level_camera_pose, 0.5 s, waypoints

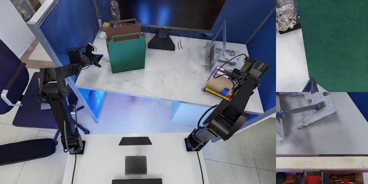R 543 669 493, 37 66 65, 86 2 -51, 20. L -226 744 698, 67 29 68, 72 -2 -69, 0. Camera 858, 1 86 50, 100 -1 0
R636667373537566565586502449020 L443686424567529568572498431000

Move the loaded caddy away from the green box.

R637668373539566564586500448033
